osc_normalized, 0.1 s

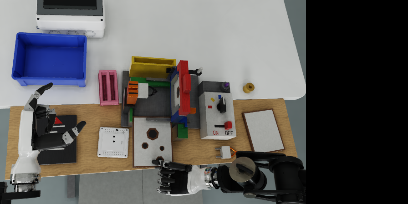R 201 81 56, 76 64 -2, -2 -1 -100, 10, tips -109 120 150, -122 157 165, -106 114 121, -122 112 104, -143 110 95. L 316 287 221, 57 -76 31, 79 62 5, 96, tips 45 84 183, 45 208 189, 52 125 145, 71 129 131, 93 133 126. Camera 153 203 774, 29 -17 -94, -4 -98 17

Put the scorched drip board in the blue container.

[-0.027, 0.000, -0.003, -0.005, -0.001, 0.024, 1.00, 0.000, 0.000, 0.000, 0.000, 0.000, 0.000, 0.000, 0.000, 0.000, 0.000, 0.000, 0.000, 0.000, 0.000, 0.000, 0.000, 0.000, 0.000, 0.000, 0.000, 0.000, -1.00, 0.000, 0.000, 0.000, 0.000, 0.000, 0.000, 0.000, 0.000, 0.000, 0.000, 0.000, 0.000, 0.000, 0.000, 0.000]
